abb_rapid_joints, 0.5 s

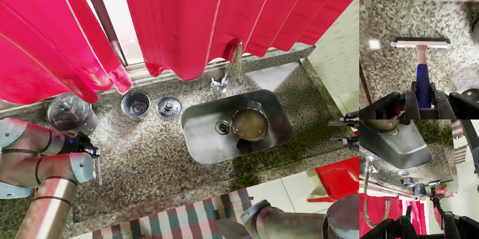R joints 15 -85 90 -36 -54 -158, 354 -512 356, 39 82 -41, -89 45 5, 45. L joints 81 -79 105 -117 -110 81, 533 264 157, -4 -34 -94, 100 0 -4, 26. Camera 289 -16 919, 36 -9 -93, -25 -97 0
T_ROB_R: MoveAbsJ [14.6,-85.4,90.3,-35.8,-53.9,-157.6], vmax, fine, tool0;
T_ROB_R: g_MoveTo 44.8;
T_ROB_L: MoveAbsJ [81.4,-78.8,105.2,-117.0,-110.1,81.4], vmax, fine, tool0;
T_ROB_L: g_MoveTo 26.3;

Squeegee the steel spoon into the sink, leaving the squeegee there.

T_ROB_R: g_MoveTo 44.7;
T_ROB_L: MoveAbsJ [78.4,-78.8,106.0,-119.3,-111.0,77.5], vmax, fine, tool0;
T_ROB_L: g_MoveTo 0.0;
